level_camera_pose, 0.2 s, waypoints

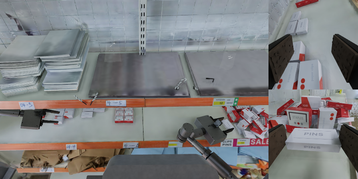R 484 863 526, 92 19 35, 37 -5 -93, 67. L -466 836 573, 85 50 18, 4 27 -96, 49. Camera 918, -2 73 68, 100 3 0
R621716382592519535537495407067 L384709393585550518504527404049

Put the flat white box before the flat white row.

R620715382591519537538494408057 L383709393585550518504527404049
